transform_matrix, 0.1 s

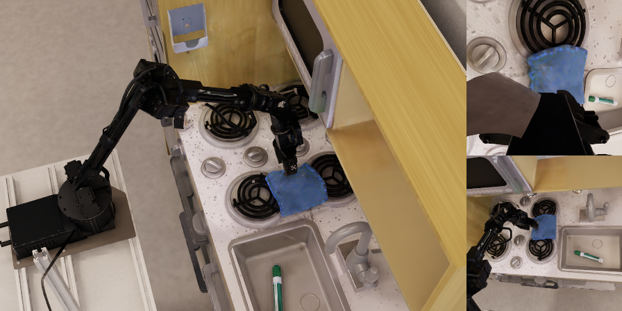R 402 -10 62, 10 -28 -95, -4 -96 28, 32. Camera 66 -673 1204, 17 52 -83, 94 -33 -1
matrix: 0.994 -0.040 0.097 0.402 -0.011 -0.959 -0.285 -0.010 0.104 0.282 -0.954 0.062; gripper: 0.032

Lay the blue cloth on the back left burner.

matrix: 0.989 -0.083 0.119 0.405 -0.044 -0.953 -0.300 0.008 0.138 0.292 -0.946 0.055
